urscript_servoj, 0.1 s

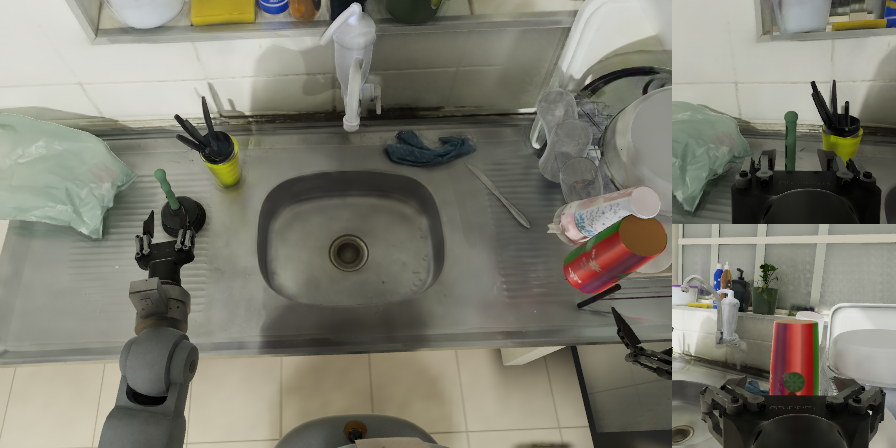R joints -149 58 81 123 56 25 -34, 284 -404 260, 95 32 -6, 32 -94 9, 102. L joints 95 -66 -40 -126 -29 26 -19, 492 349 159, 95 16 -28, 15 -99 -3, 51. Camera 100 56 955, 41 -1 -91, -4 -100 0
servoj([-2.5970, 1.0149, 1.4139, 2.1405, 0.9725, 0.4424, -0.5999]) # right
rq_move(0) # right
servoj([1.6630, -1.1571, -0.6917, -2.2078, -0.5118, 0.4619, -0.3391]) # left
rq_move(127) # left

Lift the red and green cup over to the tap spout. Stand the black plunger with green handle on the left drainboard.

servoj([-2.5729, 1.0137, 1.4280, 2.1184, 0.9881, 0.4308, -0.6368]) # right
servoj([1.6539, -1.1471, -0.6920, -2.2022, -0.5250, 0.4642, -0.3433]) # left
rq_move(129) # left
